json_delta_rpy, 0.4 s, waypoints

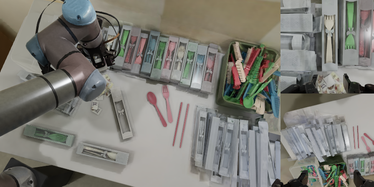R 371 -373 401, 44 1 -90, 4 100 3, 87. L 553 225 104, 0 0 -100, 24 -97 0, 52. Camera 310 -59 856, 24 11 -96, 42 -91 0

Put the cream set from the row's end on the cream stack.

{"right": {"position": {"x": 0.0, "y": 0.0, "z": 0.1}}, "left": {"position": {"x": -0.7, "y": -1.2, "z": -69.0}, "rotation": {"roll": 0.0, "pitch": 0.0, "yaw": -0.1}}}
